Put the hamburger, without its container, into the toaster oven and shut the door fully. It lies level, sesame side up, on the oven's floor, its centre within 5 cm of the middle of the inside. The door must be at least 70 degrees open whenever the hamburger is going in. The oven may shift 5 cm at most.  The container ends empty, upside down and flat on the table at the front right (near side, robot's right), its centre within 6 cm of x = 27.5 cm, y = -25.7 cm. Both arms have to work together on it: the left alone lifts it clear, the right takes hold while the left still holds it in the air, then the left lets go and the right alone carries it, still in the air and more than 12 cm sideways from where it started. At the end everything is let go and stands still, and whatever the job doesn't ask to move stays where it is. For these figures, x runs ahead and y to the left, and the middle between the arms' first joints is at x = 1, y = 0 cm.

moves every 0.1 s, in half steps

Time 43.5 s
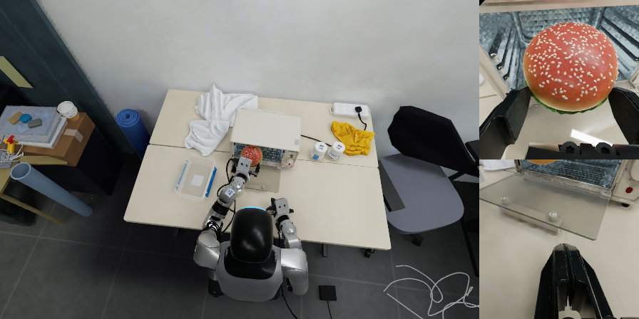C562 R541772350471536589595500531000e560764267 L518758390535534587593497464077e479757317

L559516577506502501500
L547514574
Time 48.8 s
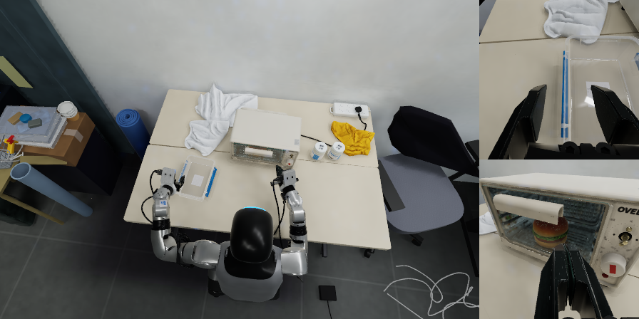C562 R545749378468511594595501532000e562761294 L440761372520553582597497478047e439746293

R498494500 L503524514490502503500
R498494500 L504538522486502503493
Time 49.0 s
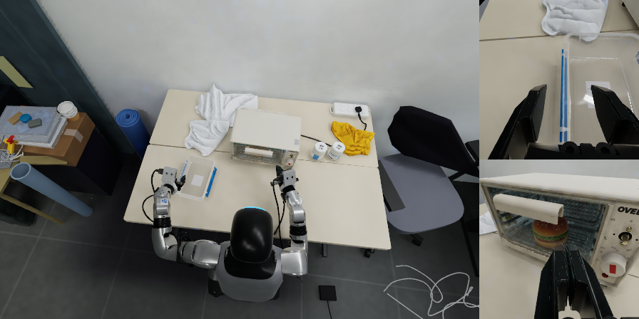C562 R545749378468511594595501532000e562761294 L441764373521556580597497477046e439745295

R498494502 L502544524486502505493
R498494502 L502542524490502503492
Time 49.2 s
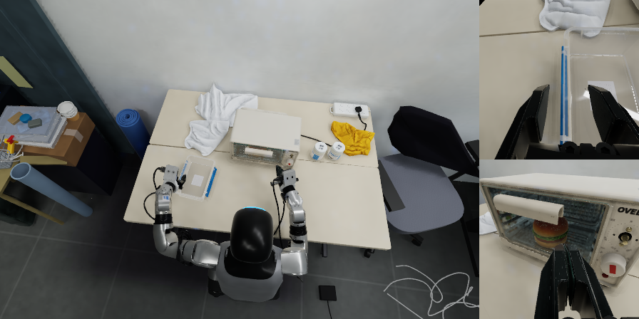C562 R545749378468511594595501532000e562761294 L441767376521559578597497476040e440745297

R498496502 L502540522494502503495
R500496502 L503530516
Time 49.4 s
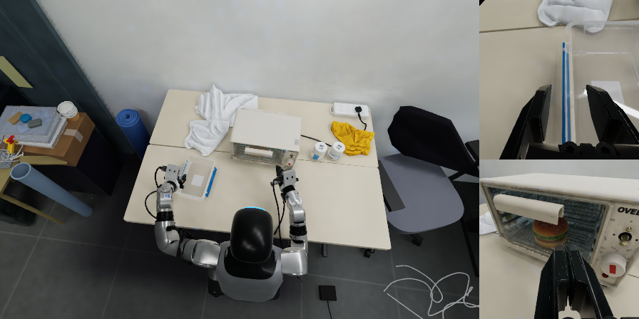C562 R545749378468511594595501532000e562761294 L441771377521560577597497476037e441746299

R498494502 L503522512
R498494502 L503508508500500500464
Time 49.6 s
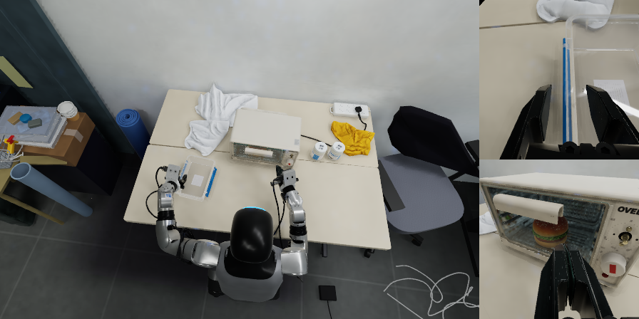C562 R545749378468511594595501532000e562761294 L441773378521561577597497476029e442746300

R498494502 L503500506500500500464
R498494502 L502498504500500500479
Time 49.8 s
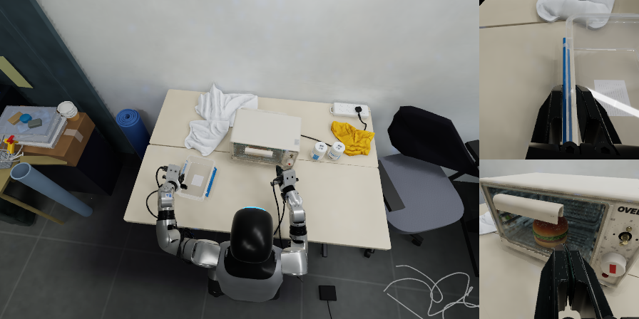C562 R545749378468511594595501532000e562761294 L441773378521561577597497476012e442746300

R498494500 L502498504502500500489
R498494500 L500496504502500500489
R500494502 L500496504502500500489
R500494502 L500496502
R500496502 L500498502
R500496502 L502498502
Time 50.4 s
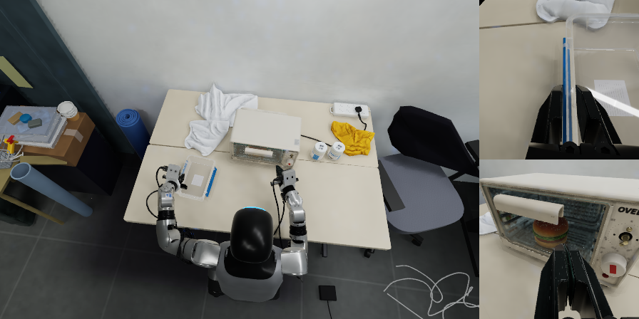C562 R545749378468511594595501532000e562761294 L442773378521560577597497476012e442746300

R500496502 L502496502
R500494500 L502498502
R500494500 L502498502
R500494500
R500494502 L502498502
R500496502
R500496502
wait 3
R502490478499498510514 L500480500
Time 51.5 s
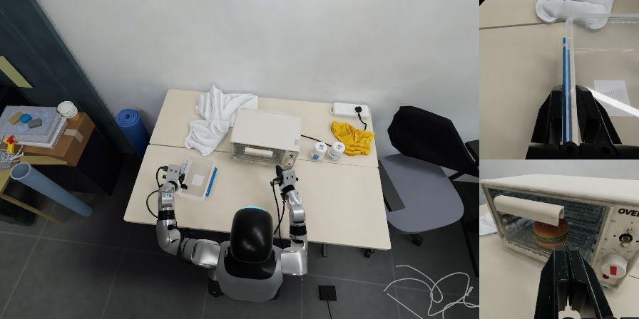C562 R545748378468510594595502532002e562762294 L442773378521560577597497476012e442746300

R506484453496496518511 L500462498504500500490
R505474421493490533524 L507434491512502497490
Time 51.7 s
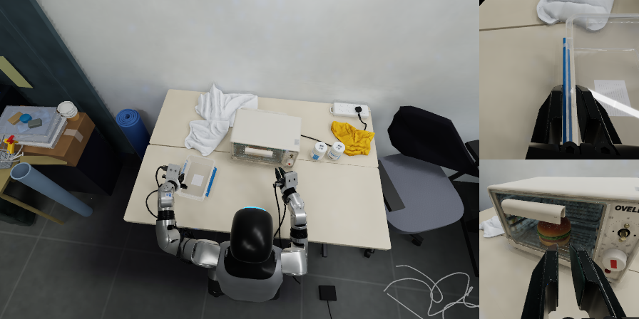C562 R545747375467510594594506533011e562762292 L442771378521561577597497476012e441746300

R505468401491486539518 L515412489519506492490
R490470392486476545528 L544406474531514485490
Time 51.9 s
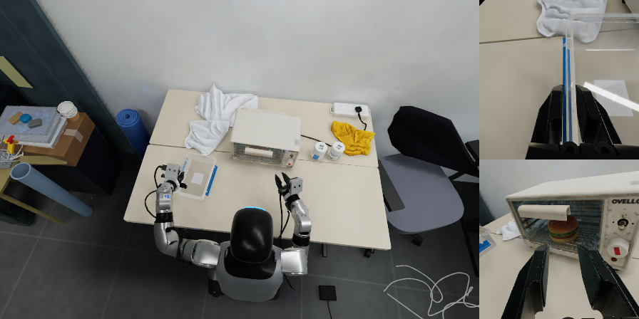C562 R546744365461507592590522537032e561764287 L443763376523555580597497474012e440746297

R478474390482468546520 L567408462540518480490
R459488399478458542525 L588408456548524478490
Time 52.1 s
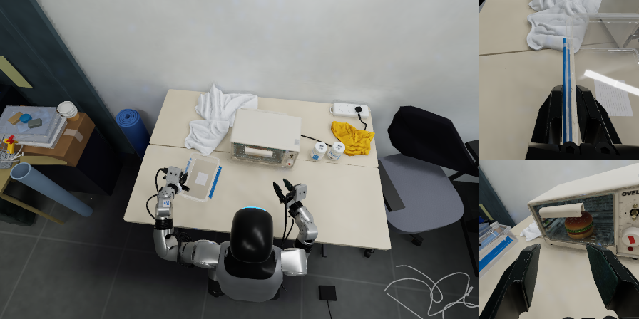C562 R544741356451505587582536544050e560765285 L450757372531544584595493468012e441748292

R449500404475452538516 L592404456552524479490
R442506411473448537521e510500481 L599414459552524479490
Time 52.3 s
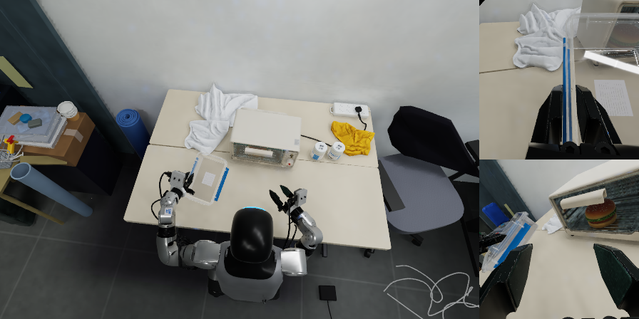C562 R539741348439505579571549551064e559765285 L458750368540529587592492461012e443753288

R438506415473448537514e519498468 L607428460550524479490
R448504430479456530513 L616446468547524482490
